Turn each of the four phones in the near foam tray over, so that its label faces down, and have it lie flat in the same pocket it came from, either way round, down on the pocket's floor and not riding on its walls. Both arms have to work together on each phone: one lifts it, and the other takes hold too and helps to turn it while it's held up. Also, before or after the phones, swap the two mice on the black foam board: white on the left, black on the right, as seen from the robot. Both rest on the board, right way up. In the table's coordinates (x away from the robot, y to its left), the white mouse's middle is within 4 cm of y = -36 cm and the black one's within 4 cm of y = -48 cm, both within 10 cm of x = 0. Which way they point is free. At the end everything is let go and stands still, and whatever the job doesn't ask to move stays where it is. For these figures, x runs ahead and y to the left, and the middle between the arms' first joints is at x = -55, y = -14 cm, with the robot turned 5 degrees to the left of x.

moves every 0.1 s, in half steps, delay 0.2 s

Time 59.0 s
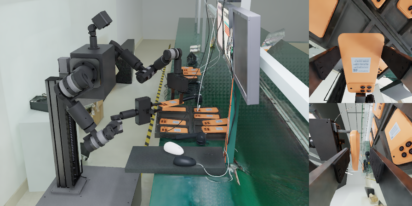C520 R512675724583500555500600500034e439671613 L532675740500600502556501417077e491634776

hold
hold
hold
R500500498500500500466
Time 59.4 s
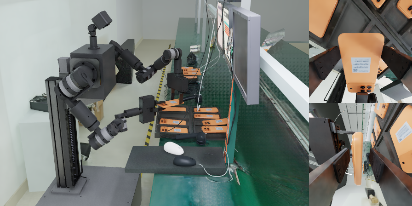C520 R513675725583500555500600500034e443669615 L532675740500600502556501417077e491634776

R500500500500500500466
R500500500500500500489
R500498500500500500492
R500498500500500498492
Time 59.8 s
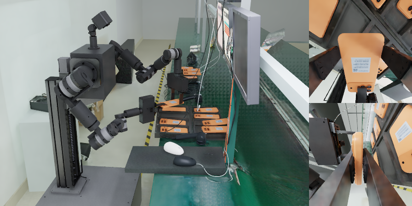C520 R513676725583500555500600500009e443669615 L532675740500600502556501417077e491634776

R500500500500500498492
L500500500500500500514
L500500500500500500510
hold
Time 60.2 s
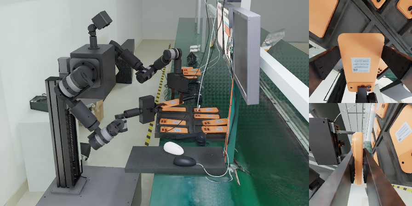C520 R513676725583500556500600499009e443669615 L532675740500600502556501417082e491634776

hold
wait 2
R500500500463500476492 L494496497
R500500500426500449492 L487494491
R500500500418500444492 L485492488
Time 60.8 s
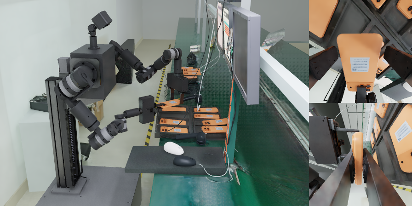C520 R512676725583500556508599487009e444668615 L532674740500600502556501417086e491634776

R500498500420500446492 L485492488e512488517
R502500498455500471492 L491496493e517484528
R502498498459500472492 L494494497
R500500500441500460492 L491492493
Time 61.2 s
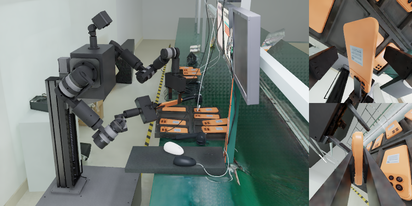C520 R512676726583500556539571442009e449665616 L529673737500600502555502417086e491633776

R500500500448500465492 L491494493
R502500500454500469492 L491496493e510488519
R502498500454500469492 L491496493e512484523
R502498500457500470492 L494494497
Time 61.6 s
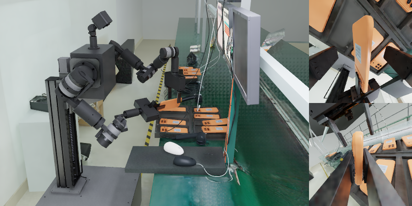C520 R512676725583500556554530421009e452662616 L527672735500600501555501417086e492632778

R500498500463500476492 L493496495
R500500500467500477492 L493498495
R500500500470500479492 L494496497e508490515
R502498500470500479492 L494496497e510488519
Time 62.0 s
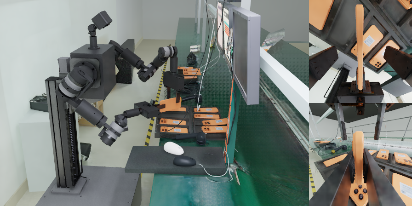C520 R512676726583500556556494418009e455659617 L526671735500600502556501417086e494629780

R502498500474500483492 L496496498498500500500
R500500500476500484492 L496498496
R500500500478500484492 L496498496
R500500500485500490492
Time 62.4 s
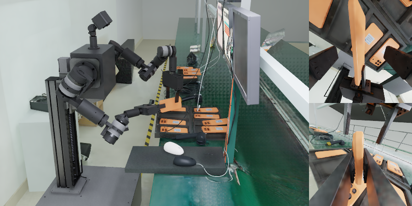C520 R512676725583501556554469421009e457657617 L525670734500600501555500417086e495628781

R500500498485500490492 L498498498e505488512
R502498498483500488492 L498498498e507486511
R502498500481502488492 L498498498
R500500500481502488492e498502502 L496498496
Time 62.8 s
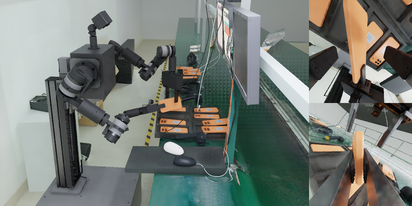C520 R512676725582500557551455427009e458656618 L524670733500600501555501417086e495627782

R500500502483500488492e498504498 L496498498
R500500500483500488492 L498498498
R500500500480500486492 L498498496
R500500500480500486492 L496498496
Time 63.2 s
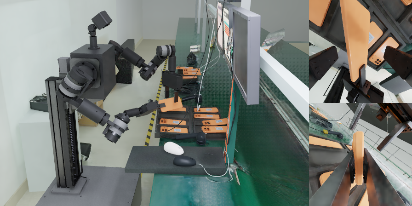C520 R512676725583501556545440434009e458656619 L524670733500600501556500417086e495626782

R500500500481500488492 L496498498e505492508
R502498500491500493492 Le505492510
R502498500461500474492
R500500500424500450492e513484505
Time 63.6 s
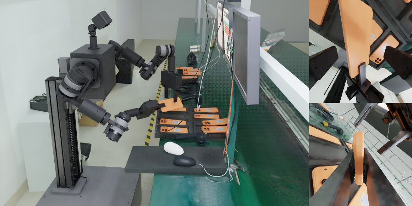C520 R512676726583500556540429442009e459654619 L523669732500600500555500417086e496626782

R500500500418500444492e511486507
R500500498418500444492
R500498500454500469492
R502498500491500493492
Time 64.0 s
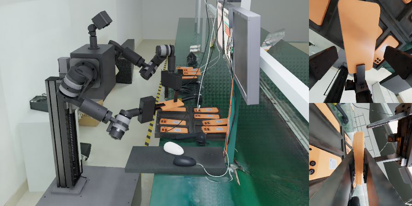C520 R512676725583501556503400497009e461651621 L523669732500600501555500417086e496625783

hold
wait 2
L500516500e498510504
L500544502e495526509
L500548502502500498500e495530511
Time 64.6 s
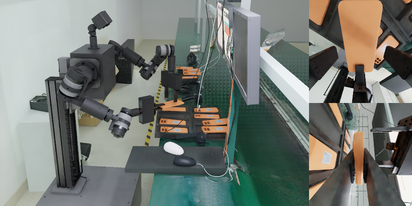C520 R512676726583500556500400501009e462649622 L523670732501600501555500417086e496626783

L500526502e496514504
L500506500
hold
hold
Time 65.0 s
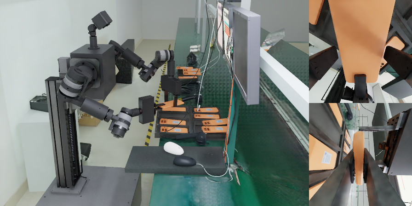C520 R512676726583500556500400501009e462649622 L523676732501600502555501417086e495630784

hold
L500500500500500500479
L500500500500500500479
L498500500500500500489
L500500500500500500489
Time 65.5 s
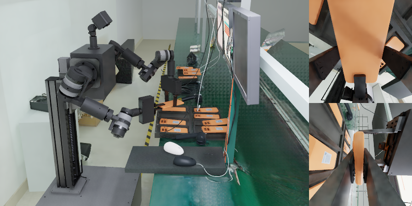C520 R512676726583500556500400501009e462649622 L523676732501600502555501417077e495630784

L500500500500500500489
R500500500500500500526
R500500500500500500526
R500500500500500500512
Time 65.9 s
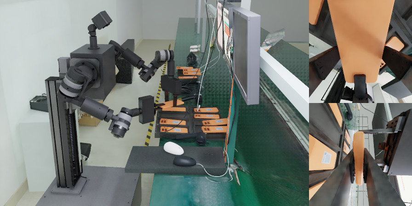C520 R512676726583500556500400501022e462649622 L523676732501600501555500417077e495630784

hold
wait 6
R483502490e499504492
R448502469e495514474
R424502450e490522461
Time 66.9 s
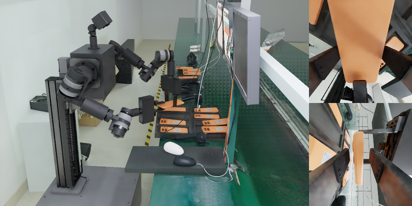C520 R510675725583499556499400500034e462650620 L523676732501600501555500417077e495630784

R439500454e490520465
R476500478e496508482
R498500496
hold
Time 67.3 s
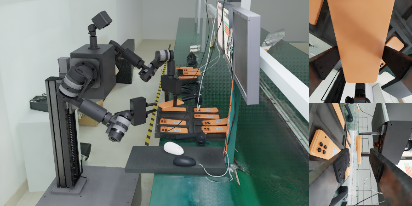C520 R499675717583500556500400500034e461653616 L523676732501600501555500417077e495630784

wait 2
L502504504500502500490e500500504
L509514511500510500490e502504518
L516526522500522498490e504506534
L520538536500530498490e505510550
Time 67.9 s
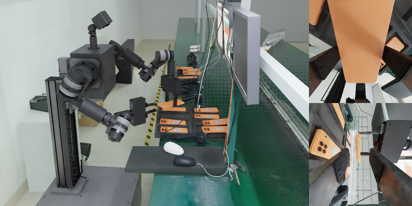C520 R499675717583500556500400500034e461653615 L524677733502600501553500415077e495630787

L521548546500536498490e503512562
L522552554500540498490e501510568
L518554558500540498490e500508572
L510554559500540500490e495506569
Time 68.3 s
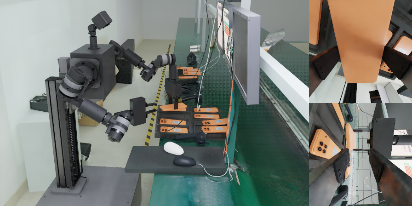C520 R499675717583500556500400500034e461653615 L528686742504600500528499404077e496631797

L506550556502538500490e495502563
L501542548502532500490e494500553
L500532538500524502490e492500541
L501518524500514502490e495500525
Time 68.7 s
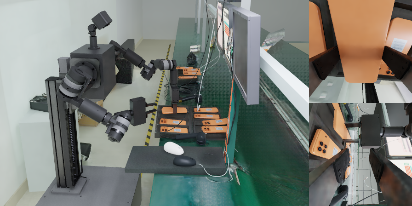C520 R499675717583500556500400500034e461653615 L530697753504600500499500400077e495632810

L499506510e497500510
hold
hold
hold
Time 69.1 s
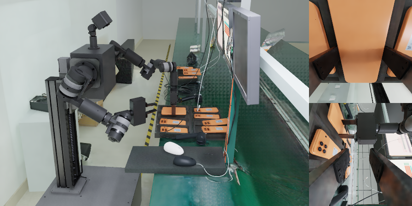C520 R499675717583500556500400500034e461653615 L529700756503600500493500400077e494633814

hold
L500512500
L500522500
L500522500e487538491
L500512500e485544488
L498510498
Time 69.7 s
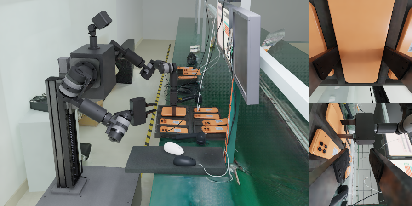C520 R499675717583500556500400500034e461653615 L530702757503600501494501400077e494635813

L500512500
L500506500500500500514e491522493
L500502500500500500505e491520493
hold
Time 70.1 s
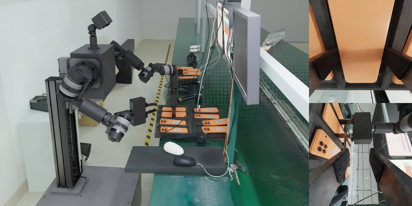C520 R499675717583500556500400500034e461653615 L530704757503600500494500400082e492640812

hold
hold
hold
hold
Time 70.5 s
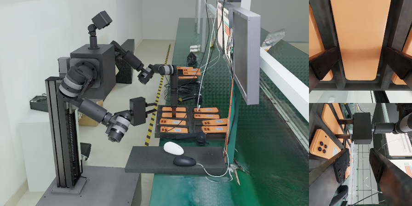C520 R499675717583500556500400500034e461653615 L530704757503600500494500400082e491641811

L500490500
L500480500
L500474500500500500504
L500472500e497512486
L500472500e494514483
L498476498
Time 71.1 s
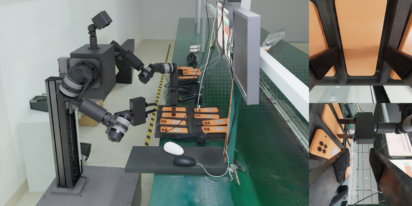C520 R499675717583500556500400500034e461653615 L530699757503600500493500400085e491641811

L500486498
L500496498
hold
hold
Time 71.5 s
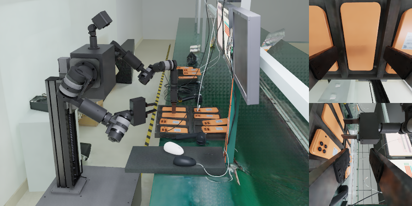C520 R499675717583500556500400500034e461653615 L530697757503600500493500400085e492641807

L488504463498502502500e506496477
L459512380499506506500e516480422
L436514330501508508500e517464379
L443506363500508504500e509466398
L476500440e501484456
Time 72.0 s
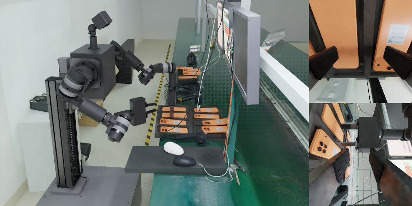C520 R499675717583500556500400500034e461653615 L522699736499600500490500400085e493639798

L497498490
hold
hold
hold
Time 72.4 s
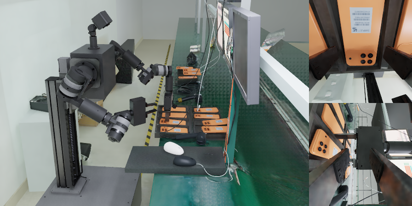C520 R499675717583500556500400500034e461653615 L518699728498600500488499401085e493636788

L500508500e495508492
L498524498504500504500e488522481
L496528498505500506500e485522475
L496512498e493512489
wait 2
